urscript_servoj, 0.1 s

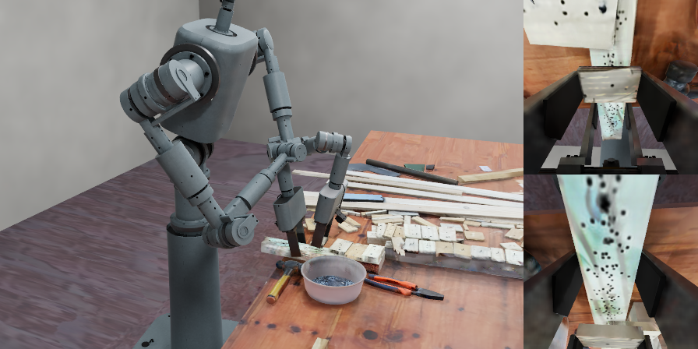R joints 139 -96 -149 -93 13 110 -111, 314 -11 25, 21 -3 -98, 12 99 0, 46. L joints -128 -113 151 -79 -19 115 -62, 380 -18 72, -21 3 -98, -14 -99 0, 56. Base. Camera 650 -1632 868, -25 90 -34, 96 27 0
servoj([2.4271, -1.6828, -2.5947, -1.6307, 0.2340, 1.9231, -1.9349]) # right
rq_move(121) # right
servoj([-2.2301, -1.9719, 2.6337, -1.3872, -0.3371, 2.0116, -1.0866]) # left
rq_move(93) # left
set_base([0.000, 0.000, 0.0000])

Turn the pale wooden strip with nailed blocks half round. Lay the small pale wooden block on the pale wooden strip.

servoj([2.4263, -1.6831, -2.5947, -1.6308, 0.2324, 1.9231, -1.9362]) # right
rq_move(251) # right
servoj([-2.2301, -1.9713, 2.6337, -1.3810, -0.3379, 2.0022, -1.0873]) # left
rq_move(124) # left
set_base([0.000, 0.000, 0.0002])
